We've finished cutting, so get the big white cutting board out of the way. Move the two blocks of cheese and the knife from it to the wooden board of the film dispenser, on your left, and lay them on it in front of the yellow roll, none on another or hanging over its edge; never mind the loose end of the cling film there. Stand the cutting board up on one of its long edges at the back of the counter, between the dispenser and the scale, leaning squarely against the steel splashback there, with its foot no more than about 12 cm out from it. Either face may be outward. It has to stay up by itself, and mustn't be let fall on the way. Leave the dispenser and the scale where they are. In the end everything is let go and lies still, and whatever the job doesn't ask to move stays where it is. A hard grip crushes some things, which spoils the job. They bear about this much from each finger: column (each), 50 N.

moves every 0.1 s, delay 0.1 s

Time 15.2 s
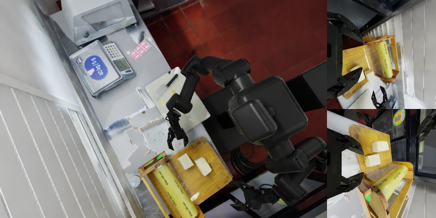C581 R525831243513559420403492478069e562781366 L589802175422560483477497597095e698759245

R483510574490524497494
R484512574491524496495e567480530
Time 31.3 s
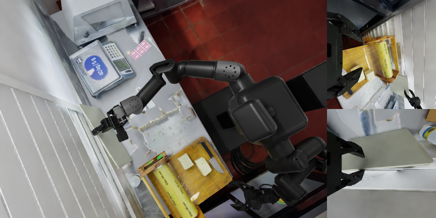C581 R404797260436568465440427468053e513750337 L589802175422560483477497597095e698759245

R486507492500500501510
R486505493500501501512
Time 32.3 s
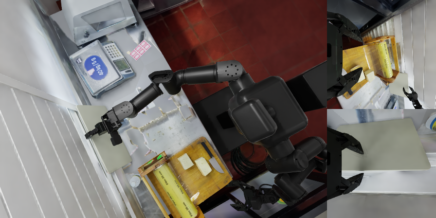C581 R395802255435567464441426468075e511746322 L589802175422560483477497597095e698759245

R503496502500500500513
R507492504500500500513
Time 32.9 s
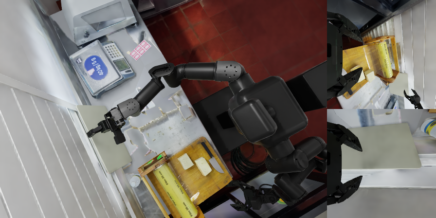C581 R404794258435567464441425469094e513749337 L589802175422560483477497597095e698759245

R541491526
R546498528
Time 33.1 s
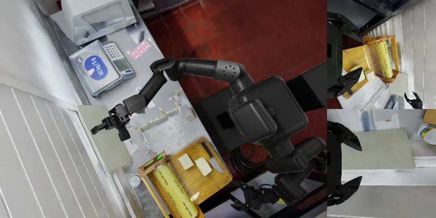C581 R412791263434566464442425469094e515750346 L589802175422560483477497597095e698759245

R544504526
R538504523e519507534
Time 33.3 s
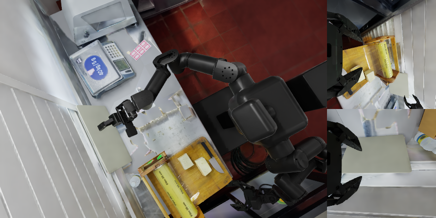C581 R421791268435566464442425469094e519752355 L589802175422560483477497597095e698759245

R529503517e515506523
R522503513
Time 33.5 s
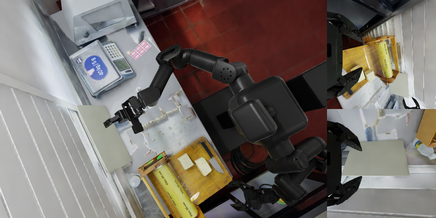C581 R427791271435566463441425469094e522752360 L589802175422560483477497597095e698759245

R511502508
R503500504
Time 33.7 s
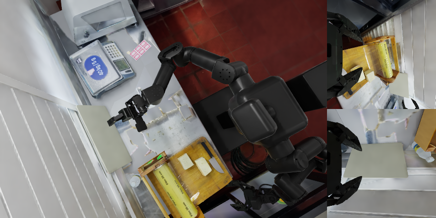C581 R430792273435567464441426468094e523753363 L589802175422560483477497597095e698759245

hold
hold
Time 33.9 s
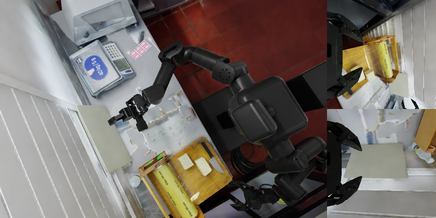C581 R430792273435567464441426468094e523753363 L589802175422560483477497597095e698759245

hold
hold
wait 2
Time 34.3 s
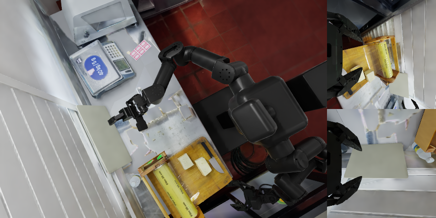C581 R430792273435567464441425468094e523753363 L589802175422560483477497597095e698759245

hold
hold
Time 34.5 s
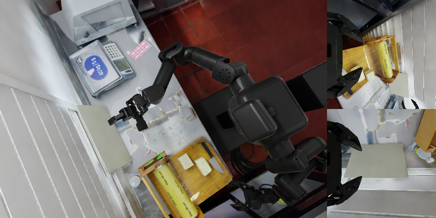C581 R430792273435567464441425468094e523753363 L589802175422560483477497597095e698759245

hold
hold
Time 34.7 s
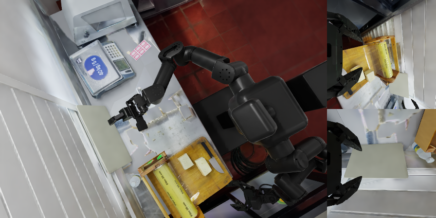C581 R430792273435567464441425468094e523753363 L589802175422560483477497597095e698759245

hold
hold
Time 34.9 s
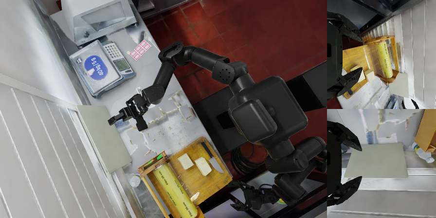C581 R430792273435567464441425468094e523753363 L589802175422560483477497597095e698759245

hold
hold
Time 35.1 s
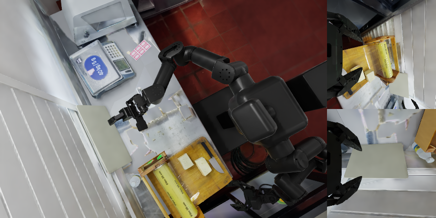C581 R430792273435567464441425468094e523753363 L589802175422560483477497597095e698759245

hold
hold
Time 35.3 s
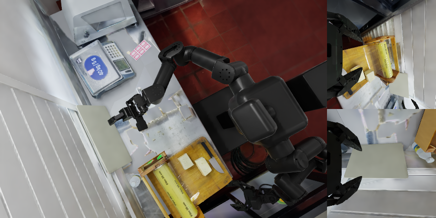C581 R430792273435567464441425468094e523753363 L589802175422560483477497597095e698759245

done
